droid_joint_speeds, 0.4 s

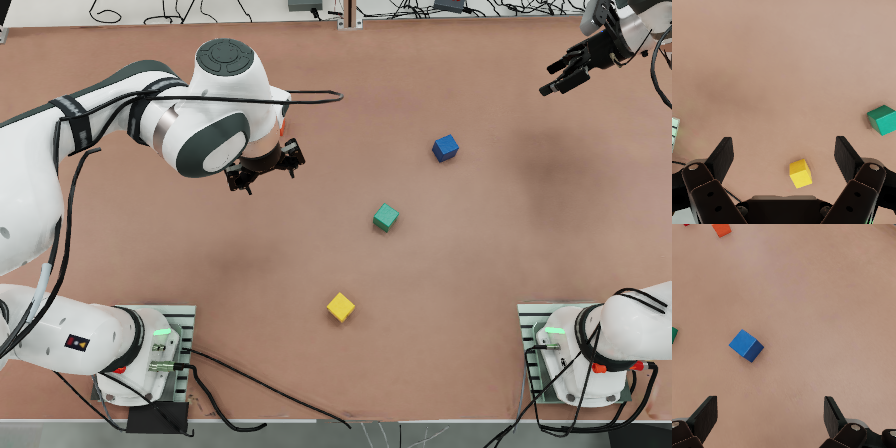R joints 1 7 -6 -121 41 122 -87, 562 -449 240, 6 55 -83, 85 -46 -25, 88. L joints -15 -17 -32 -133 -11 116 -64, 289 173 293, -3 2 -100, 39 -92 -3, 88. Camera -59 21 1036, 33 3 -94, -1 -100 -3

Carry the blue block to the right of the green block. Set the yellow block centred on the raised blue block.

[-0.09, 0.40, 0.09, 0.21, 0.24, -0.29, -0.86, 0.00, -0.08, 0.16, -0.49, -0.11, -0.05, 0.35, -0.88, 0.00]
